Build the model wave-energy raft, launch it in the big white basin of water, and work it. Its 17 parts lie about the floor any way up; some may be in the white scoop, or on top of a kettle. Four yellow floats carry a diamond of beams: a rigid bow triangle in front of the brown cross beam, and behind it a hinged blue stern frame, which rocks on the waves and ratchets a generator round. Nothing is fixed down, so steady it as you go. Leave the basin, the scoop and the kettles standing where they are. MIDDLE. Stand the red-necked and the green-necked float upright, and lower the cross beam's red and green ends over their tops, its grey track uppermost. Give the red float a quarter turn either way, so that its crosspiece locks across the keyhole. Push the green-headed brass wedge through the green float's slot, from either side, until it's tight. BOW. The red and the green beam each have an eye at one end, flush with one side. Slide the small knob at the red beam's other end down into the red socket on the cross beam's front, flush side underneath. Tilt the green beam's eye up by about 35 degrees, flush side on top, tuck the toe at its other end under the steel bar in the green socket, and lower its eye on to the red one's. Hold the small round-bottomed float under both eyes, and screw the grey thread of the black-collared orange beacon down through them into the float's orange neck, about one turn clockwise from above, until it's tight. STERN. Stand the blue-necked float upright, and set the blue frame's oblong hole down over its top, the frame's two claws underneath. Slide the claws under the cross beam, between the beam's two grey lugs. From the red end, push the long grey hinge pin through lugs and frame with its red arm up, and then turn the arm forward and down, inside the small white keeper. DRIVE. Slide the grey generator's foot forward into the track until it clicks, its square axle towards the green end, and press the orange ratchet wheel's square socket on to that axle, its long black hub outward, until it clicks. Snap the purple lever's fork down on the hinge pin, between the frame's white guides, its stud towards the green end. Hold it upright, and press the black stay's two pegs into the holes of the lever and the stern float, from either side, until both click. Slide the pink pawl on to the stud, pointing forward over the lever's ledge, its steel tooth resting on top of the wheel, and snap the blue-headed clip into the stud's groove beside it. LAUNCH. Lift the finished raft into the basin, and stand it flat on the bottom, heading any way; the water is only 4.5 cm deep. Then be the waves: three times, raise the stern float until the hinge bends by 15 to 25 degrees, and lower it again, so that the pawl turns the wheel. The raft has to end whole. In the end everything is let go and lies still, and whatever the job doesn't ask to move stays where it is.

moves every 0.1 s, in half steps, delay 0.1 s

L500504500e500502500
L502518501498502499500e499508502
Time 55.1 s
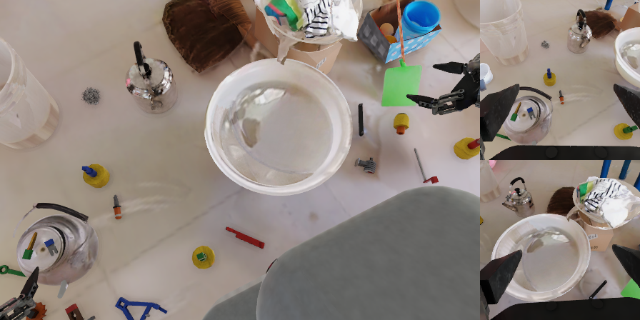C571 R597669357440558555568501573102e652636225 L393669259497557582600498504101e458637132

L504540501497504501500e498518506
L509558506497506501500e496528509
L516576508496510499500e495536513
L525592512494514498500e492542516
L534608518493516497500e490548520
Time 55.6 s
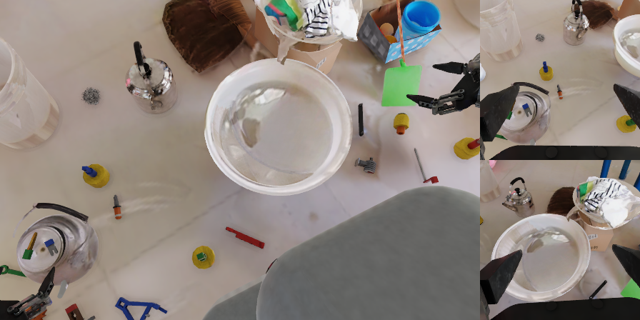C571 R597669357440558555568501573102e652636225 L396683260502560580600500498101e458642134

L549618523492520499500e489552523
L564626527492526499500e487554527
L579630529490530498500e485556533
L592634529487534499500e482558536
L604630530489540502500e480556540
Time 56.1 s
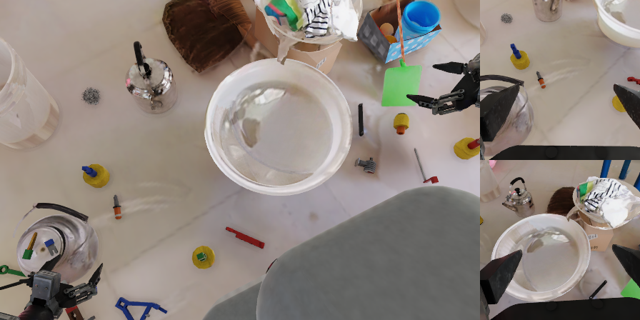C571 R597669357440558555568501573102e652636225 L413718266519569570596500473101e454657141

L613626529489544502500e479554543
L618622522488546504500e478552545
L620614517489548506500e477548547
L617604509489550506500e477546547
L609594502489550506500e477542549
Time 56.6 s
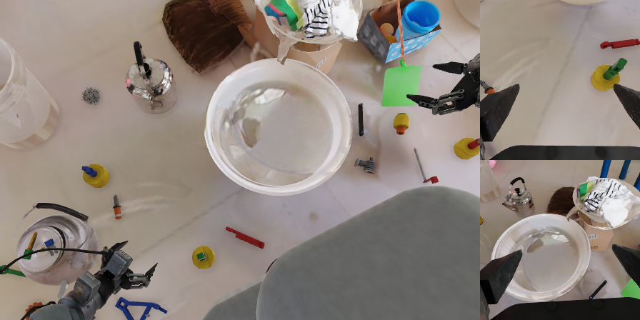C571 R597669357440558555568501573102e652636225 L438746269538577552580501440101e450668150

L597584495490550509500e477536547
L586574489492548510500e479530543
L570564486492542510500e481526538
L555554485492536510500e482520534
L542542486494530509500e486516529
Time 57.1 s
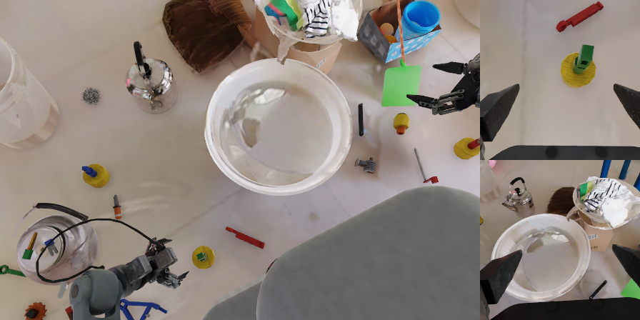C571 R597669357440558555568501573102e652636225 L459765267547584527549501413101e445676161

L529528488496522505500e490512520
L516518491497514503500e493506512
L505508498e498504506
hold
hold
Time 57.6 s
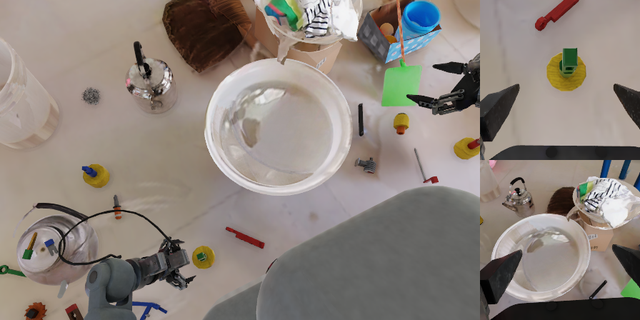C571 R597669357440558555568501573102e652636225 L464770265546587518536500407101e443678165

hold
hold
L504510500501500498483
L508520501501500498483
L511524500500498500471
L510524502500498500480e492498503
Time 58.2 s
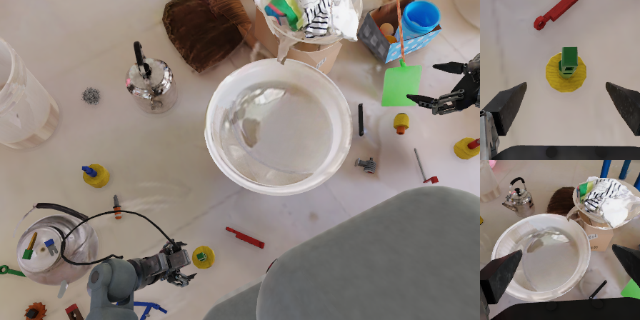C571 R597669357440558555568501573102e652636225 L465773265547586518536500407084e443679165

L511524500500500500471e490498505
L508524497498500499480
L511524500500500500478
L514526503500500500487
L512522503500500500492
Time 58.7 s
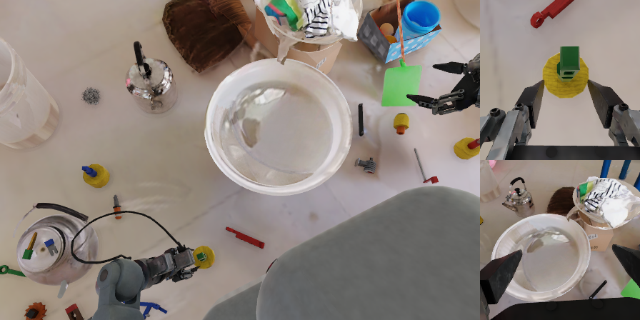C571 R597669357440558555568501573102e652636225 L468779265547586518537500407045e444680167

L511520504
L511522504
L513522505
L511520504
L509514504
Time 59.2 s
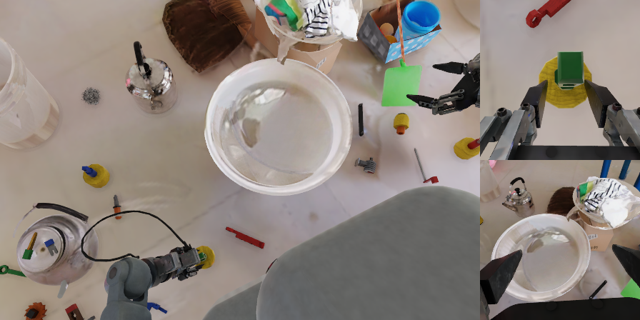C571 R597669357440558555568501573102e652636225 L471784266546587519537500407043e446683168

L504508501501500498460
L499502502500500500460
L499500502500498500469
L499500502500498500477
L500500500500500500477
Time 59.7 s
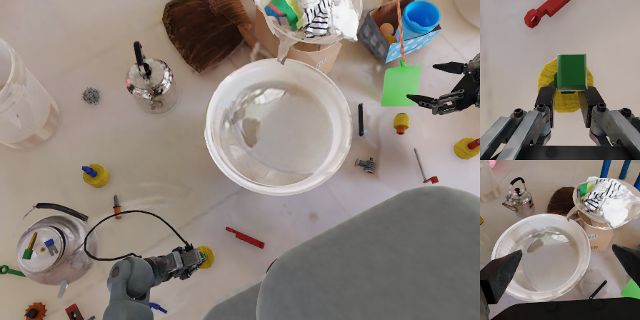C571 R597669357440558555568501573102e652636225 L471785267547586519537500407024e446683169

L500500500500500500477
L500488500
L500476500
L502468501
L501466503
L502466501
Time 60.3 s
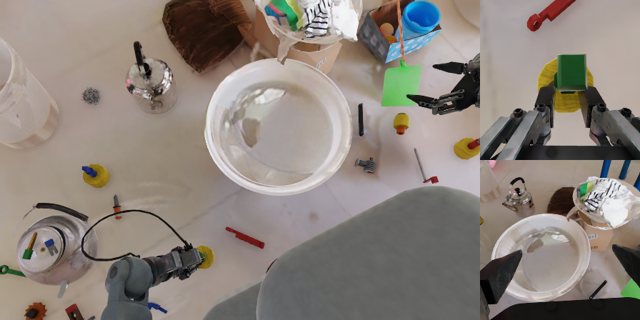C571 R597669357440558555568501573102e652636225 L471780267547586519537500407024e445682168

L499468502
L502482501
L502492501
hold
hold
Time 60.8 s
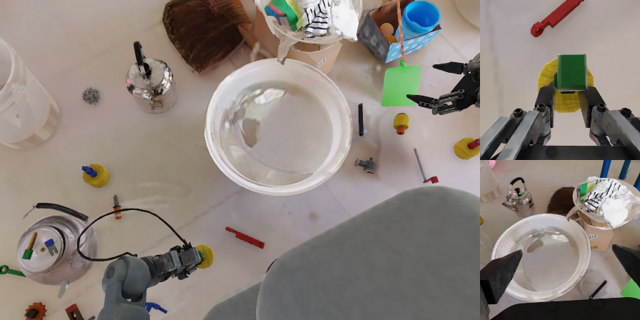C571 R597669357440558555568501573102e652636225 L471777267547586519537500407024e443680168

hold
L492484514501506496490e474498518
L471452547504520489490e421488555
L439426568504528489490e383474585
L430434558504522495490e403470574
L459468529503510499490e454482536
L490496505
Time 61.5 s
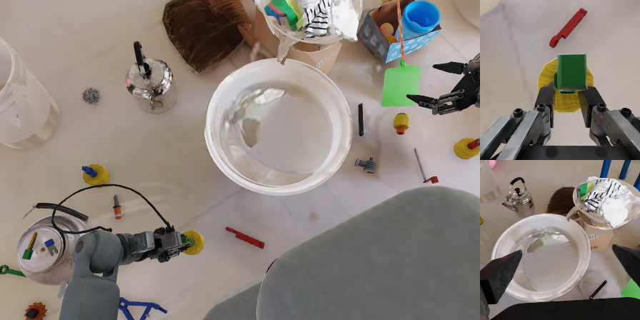C571 R597669357440558555568501573102e652636225 L462763277556582513522501403024e427676179

L501502496
hold
hold
L500504504e497502507
L499516514501506498490e494508526
L494530532501510496490e489516551
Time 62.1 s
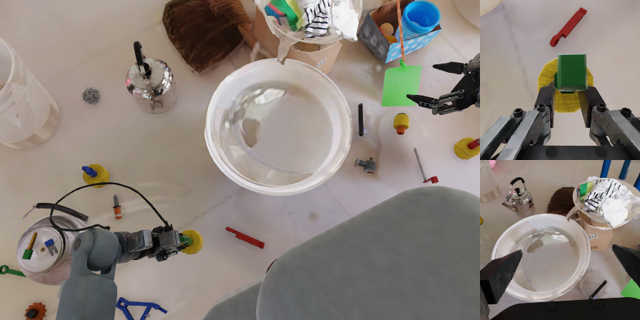C571 R597669357440558555568501573102e652636225 L462764277556582512521500402024e425676182

L487540549501514496490e483518575
L479548558501516498490e477516596
L466548566500518500490e474508610
L449546570500520504490e472498620
L430536574501520509490e471486624
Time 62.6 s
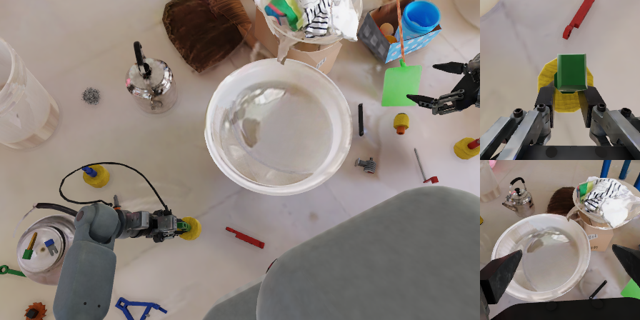C571 R597669357440558555568501573102e652636225 L458775290559580505506501400024e421679202

L417524570500520511490e472474620
L405512566499518513490e476466611
L405502557499512514490e479462593
L418496545499508514490e484466569
L447496526501506509490e491478539
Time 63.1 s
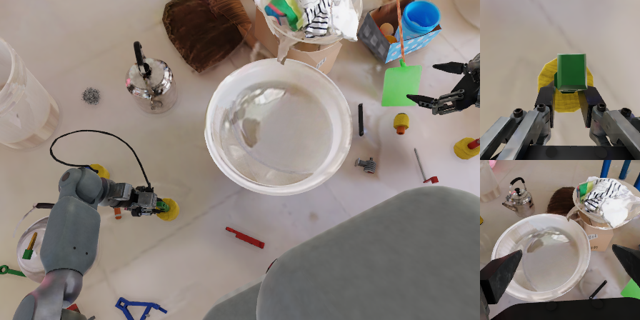C571 R597669357440558555568501573102e652636225 L436778306551586496490501401024e415673228

L479498511e496490516
L495500502
hold
L499498504
hold
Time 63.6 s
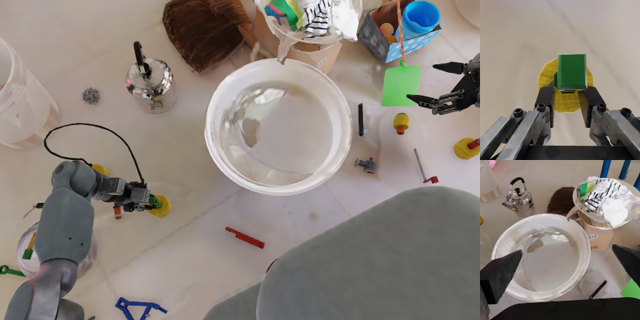C571 R597669357440558555568501573102e652636225 L433778308549587495488501401024e414670232

hold
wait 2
L500506500
L500510500
L500514500
L499514497
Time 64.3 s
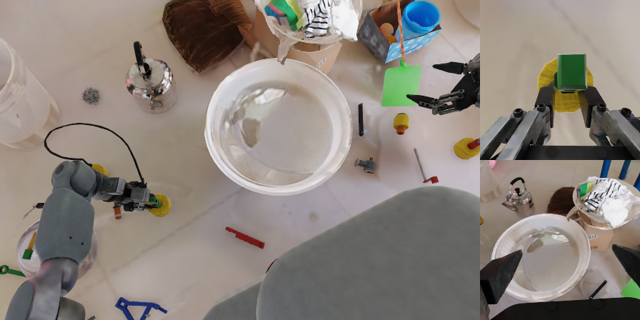C571 R597669357440558555568501573102e652636225 L434779308550587496489502401024e414670233

L499512497e494490509
L499510497e492488510
L495508496
L495508496
L498508499
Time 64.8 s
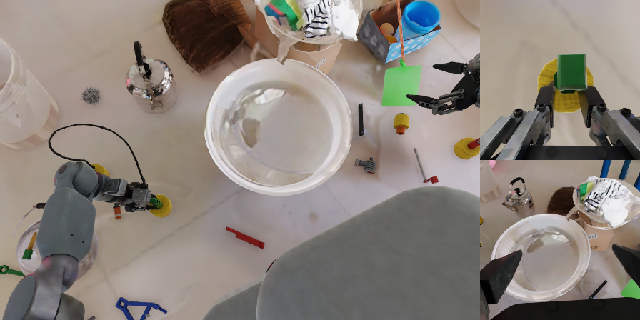C571 R597669357440558555568501573102e652636225 L433781308549587496489502401024e414670235

L500510500
L498512499
L497512497
L499512497e496492509
L499510497e496492509
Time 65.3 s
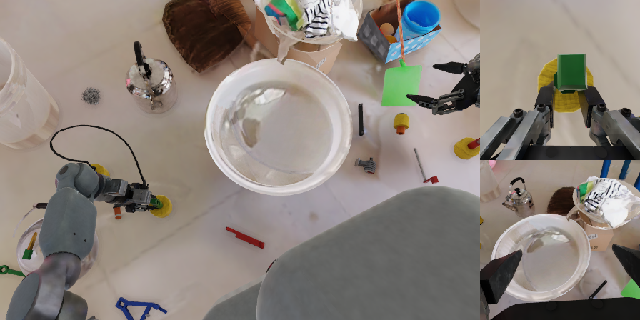C571 R597669357440558555568501573102e652636225 L434784308550587496489502401024e415670236

L495506496
L496502499
hold
hold
L500502500499500502516
L500502500499500502516
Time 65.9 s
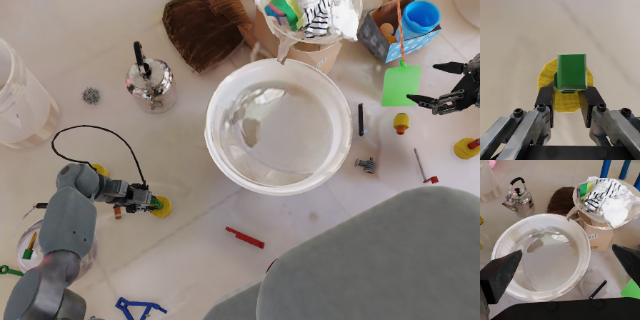C571 R597669357440558555568501573102e652636225 L433785308549587496489501401024e414669237

L502500501500500500514
L501500498500500500505
hold
hold
hold
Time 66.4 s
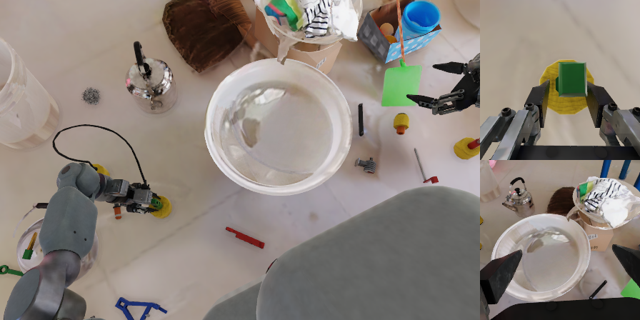C571 R597669357440558555568501573102e652636225 L434784308549587496488502401038e414669237

L492492499
L487480499
L484472502
L485470505
L487472506
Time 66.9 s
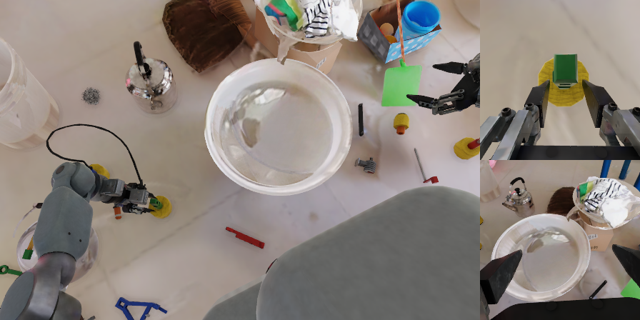C571 R597669357440558555568501573102e652636225 L431780308549587495489501401038e412667235

L485472505
L488474504e485478500
L488474504500500500522e482474502
L484476502499500502522
L484474502500500500515
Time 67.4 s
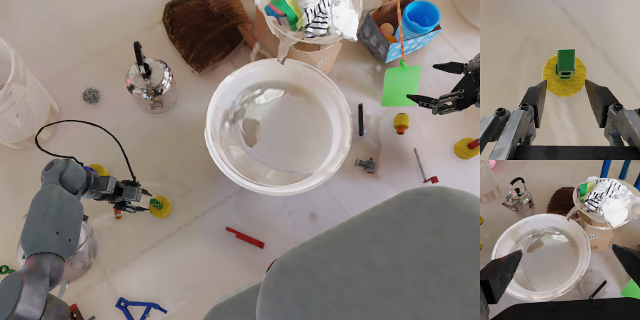C571 R597669357440558555568501573102e652636225 L428775308549587496489501401050e409663235

L489478502
L495488502
L501494503
hold
hold
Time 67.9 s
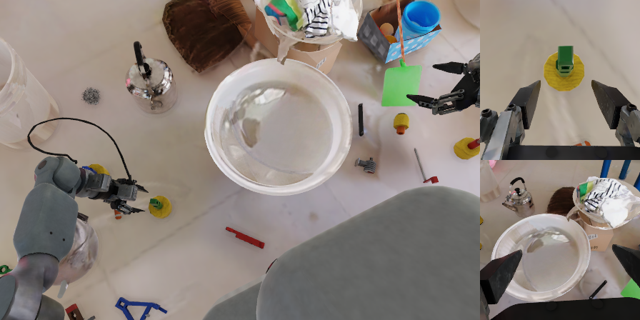C571 R597669357440558555568501573102e652637225 L426772308549587496489501401059e408662234

hold
R504500506501502503500e499502502
R512498524502508507500e502508507
R528500550503518514500e502518516
R543504572502526522500e503528525
R560512588500532528500e502534533
R578522602499540530500e504538540
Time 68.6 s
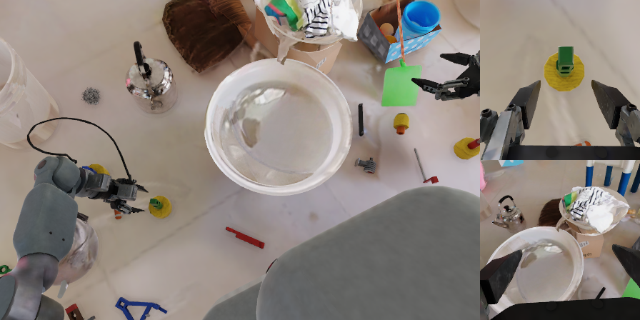C571 R605669371443548567579511560102e653641230 L426772308549587496489501401059e408662234

R594540610496546533500e501542546
R607562611491550533500e501544552
R620586605485554533500e499542558
R624608594479556531500e497540561
R628630580474556528500e497538563
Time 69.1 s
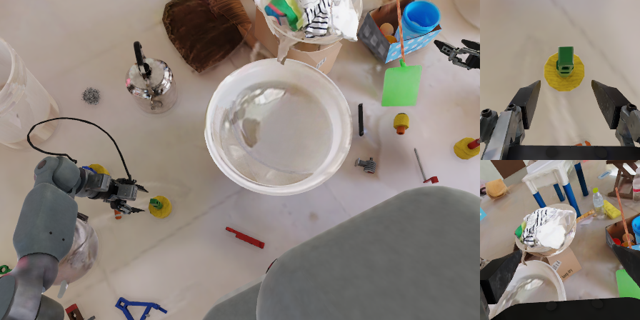C571 R629682395463541583590537522102e653650241 L426772308549587496489501401059e408662234

R622646561470554527500e496534565
R618656540465554523500e494528564
R605660517462550520500e495522562
R592650500462546515500e494518560
R584640483463542511500e493514555
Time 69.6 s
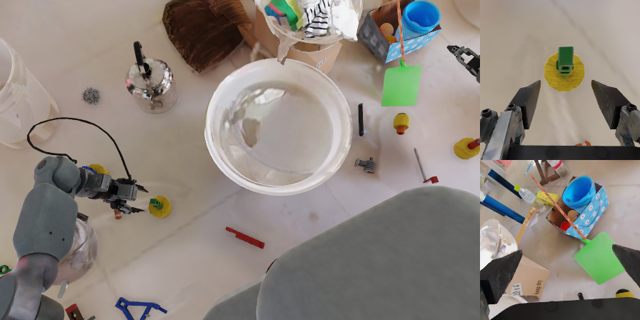C571 R658719405492560579578553467102e652657256 L426772308549587496489501401059e408662234

R568620475466536510500e494510549
R555600468469532509500e496506543
R544576470474524505500e497502535
R531552476481516503500e497500525
R519530484489510502500e499500514
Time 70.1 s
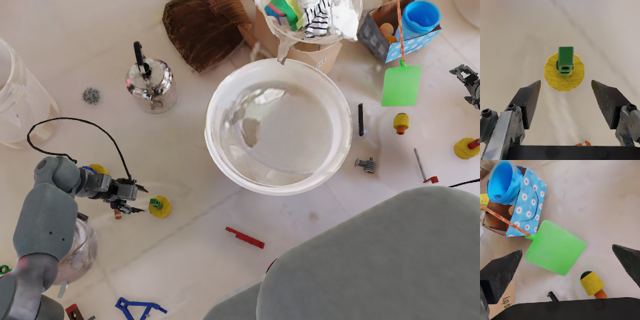C571 R673745398507579560560545434102e650659266 L426772308549587496489501401059e408662234

R509512495496504500500e500500506
hold
hold
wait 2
R514514491495506496500e499502502
R547552456484522487500e497504507
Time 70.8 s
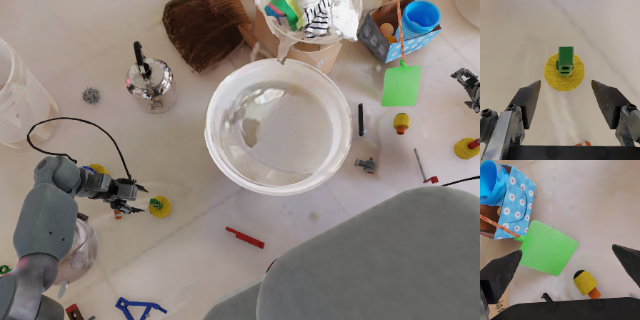C571 R675748396509582557557542430102e650659269 L426772308549587496489501401059e408662234

R581590407470540478500e496504511
R596608364461550474500e494506515
R592594343457552472500e493506517
R573566352463546475500e493506517
R540536402477528482500e496502511
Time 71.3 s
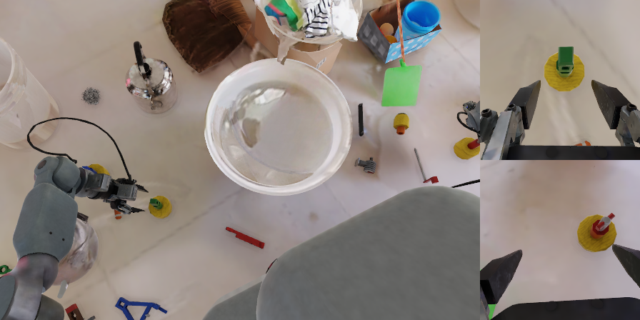C571 R698770364545587517526506404102e649661272 L426772308549587496489501401059e408662234

R513514460490510494500e498500506
R503502493
hold
hold
hold
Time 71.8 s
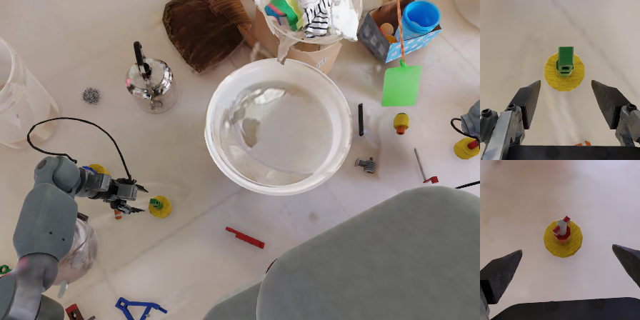C571 R700771359549587511522501402102e648661273 L426772308549587496489501401059e408662234

hold
R502508501500502500483
R505516504500502500483
R505524504500502500470
R504526501500502500479
R504526501499502502471
R506526502499502502480
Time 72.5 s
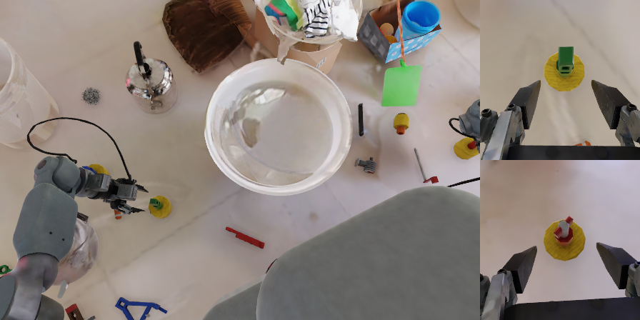C571 R701776360549587510520500402064e646664277 L426772308549587496489501401059e408662234

R509528504500502500477
R510534502500502500486
R514542501500500500492
R521544502
R514532497
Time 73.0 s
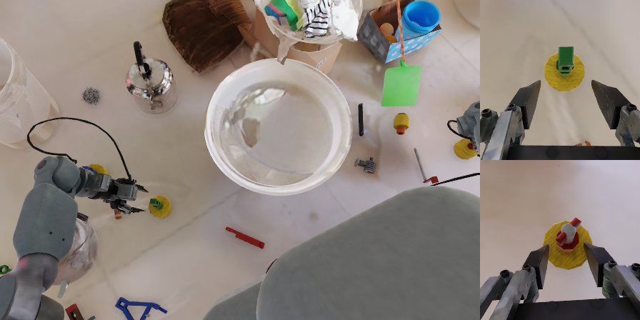C571 R705783361549587511520501402042e642668281 L426772308549587496489501401059e408662234

R506514496497502501460
R498506499499500502460
R497502501500500500469
R498502499500500500477
R498502499500500500477
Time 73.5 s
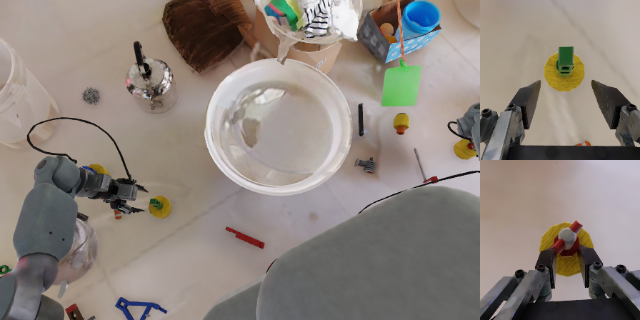C571 R706785361548587510519500402024e641668283 L426772308549587496489501401059e408662234

R498502499500500500477
R498468499
R498432499
R505440509
R504472512
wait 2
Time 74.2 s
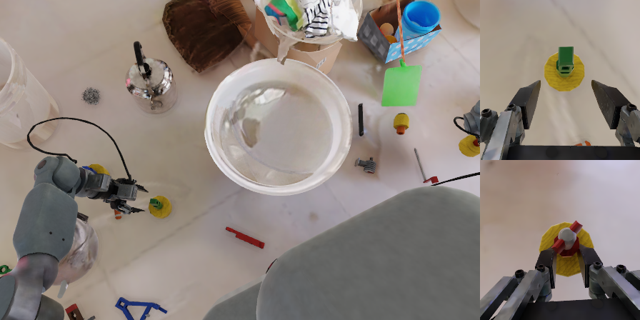C571 R706777361548587510519500402024e645665279 L426772308549587496489501401059e408662234

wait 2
R496500505500498500490e501500498
R485502511503490499490e503502488
R468506522506476500490e505504472
R444510528508466501490e507506455
R424506528510458502490e509504443
R402498530514450503490e512498432
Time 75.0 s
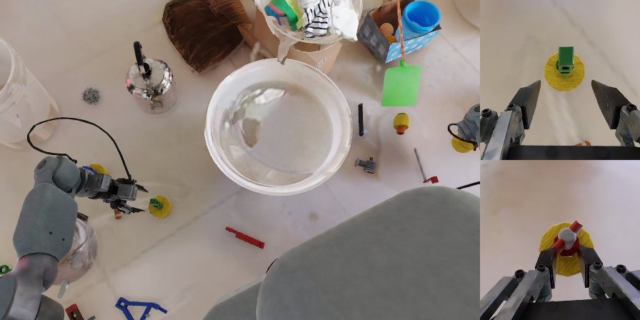C571 R698778366546586522537504407024e646665273 L426772309549587496489501401059e408662234

R383488525516444504490e514492422
R361474514515438506490e513486413
R344458503517436507490e513476406
R335438489517436507490e514466404
R324422472517434507490e513454402
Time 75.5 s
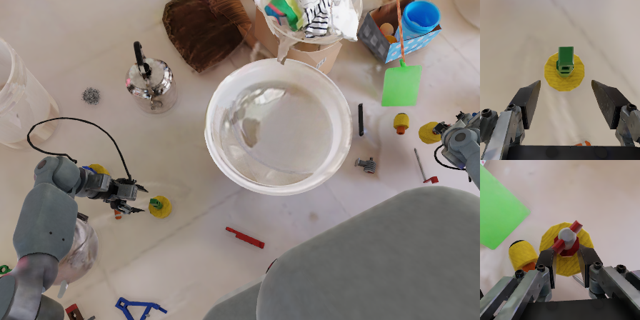C571 R661770370519581555582518445024e649660250 L426772309549587496489501401059e408662234

R320406455516434508490e511444401
R323396437512434507490e509434407
R329392427511438504490e506428414
R339392418509442504490e502426423
R350398411507444503490e499424431
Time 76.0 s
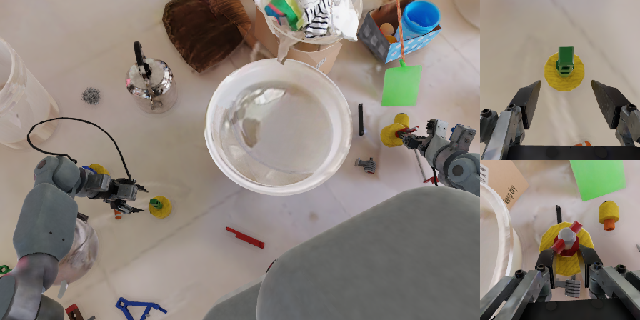C571 R618746355480575564597525500024e650646229 L426772309549587496489501401059e408662234

R369406412504450500490e497426443
R389420416503458499490e497432454
R410434428503466499490e495444464
R436454445500474500490e495458474
R461472468500484500490e497476486
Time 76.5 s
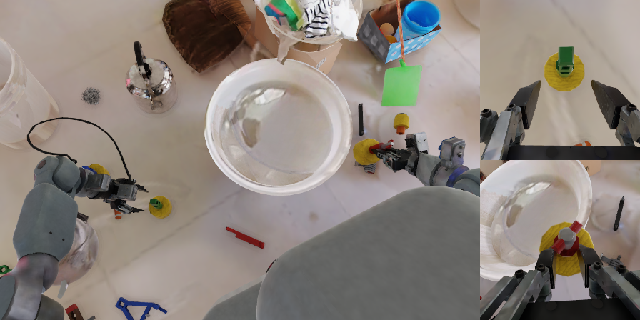C571 R592728336460573555591524534024e650632218 L426772309549587496489501401059e408662234

R485488488e500490496
R497496497
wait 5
R496500500e500504500
R483506500500498504490e497516501
R464516499500496506490e496532505
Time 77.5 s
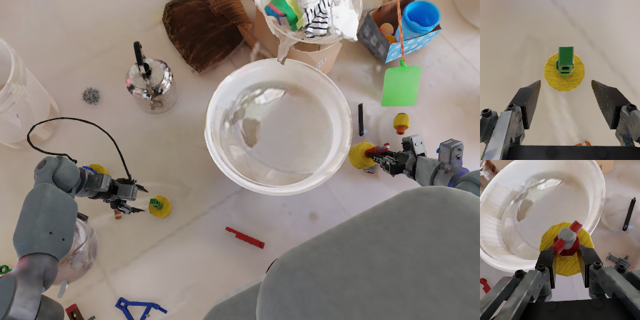C571 R589727334457573554589525538024e649632217 L426772309549587496489501401059e408662234

R447526499500492511490e494546509
R428532498499488514490e492560514
R411536497500486517490e488572521
R388538495502482518490e485582528
R368536491501476520490e480590535
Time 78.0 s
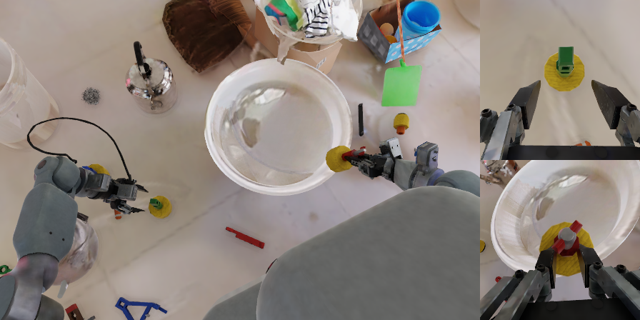C571 R570735333443567548581534548024e647646222 L426772309549587496489501401059e408662234

R349532486502470522490e475598546
R335528483502466522490e469600557
R322522473505462521490e464600570
R312514465507456520490e458598580
R312508454508452518490e454592591
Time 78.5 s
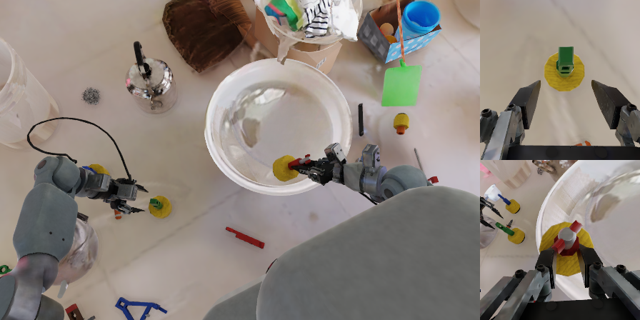C571 R528741327420554528554544572024e639669237 L426772309549587496489501401059e408662234

R315502447510448513490e448584604
R325500436513444510490e444574611
R339500428517440507490e439562618
R362508425519440501490e437550623
R385514427520440497490e438534626
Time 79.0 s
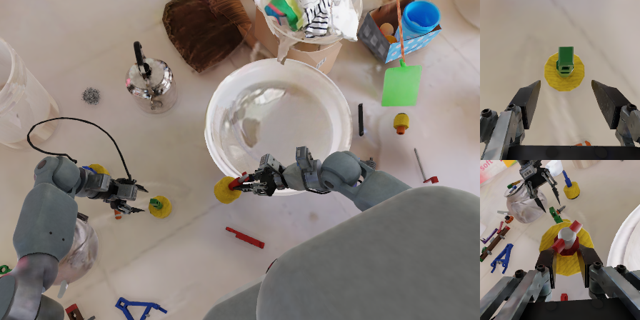C571 R487742310412547492510535593024e626686263 L426772309549587496489501401059e408662234

R411526431524440492490e438522626
R438536446527442487490e439508624
R462542459528446483490e441496619
R483548478529450481490e446484612
R502554494530454479490e448476604
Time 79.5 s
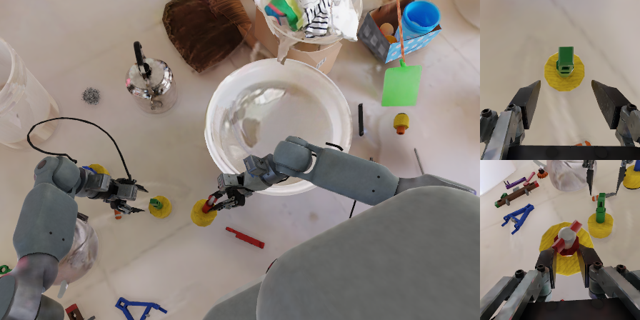C571 R474750298428560466469516594024e612689290 L426772309549587496489501401059e408662234

R516554515530460477490e453470593
R524550527528466477490e459468583
R529544537526470478490e463466572
R532536540523476481490e470468559
R529528541519482484490e477472547
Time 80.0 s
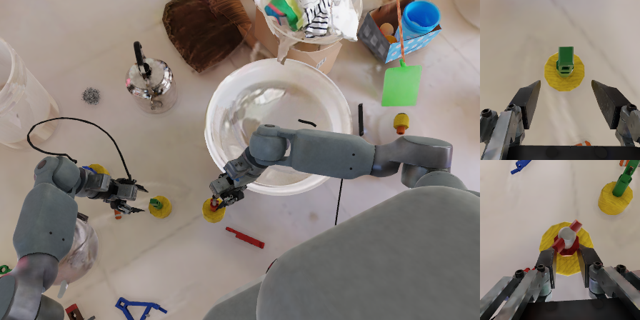C571 R480763304455582464441503580024e602682311 L426772309549587496489501401059e408662234

R524520533513486488490e483478532
R515514523507492492490e490486520
R505506509e494494509
hold
hold
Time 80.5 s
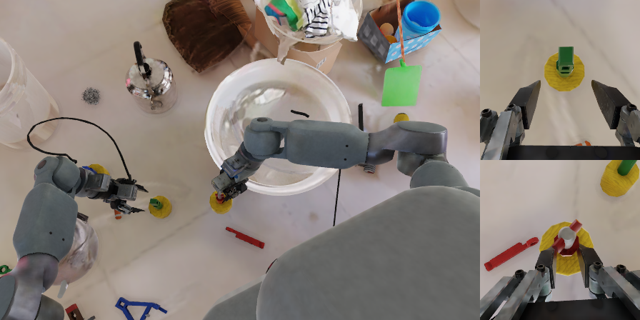C571 R483766308462586466436501577024e598679316 L426772309549587496489501401059e408662234

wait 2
R488528493e484512492
R465578474e456536476
R464592460e450542470
R486558471e473524481
R501520496
